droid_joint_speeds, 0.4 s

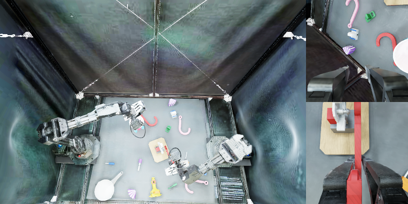R joints 32 12 29 134 -62 -52, -67 -113 67, 56 30 -77, 39 -92 -6, 9. L joints 24 -11 12 0 47 88, 187 62 275, 24 -58 -78, -34 70 -63, 25. Camera -219 16 1240, 44 -1 -90, 1 -100 1

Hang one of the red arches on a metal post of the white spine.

[-0.01, 0.01, -0.02, 0.01, 0.00, -0.02, 1.00, 0.00, 0.00, 0.00, 0.00, 0.00, 0.00, 0.61]
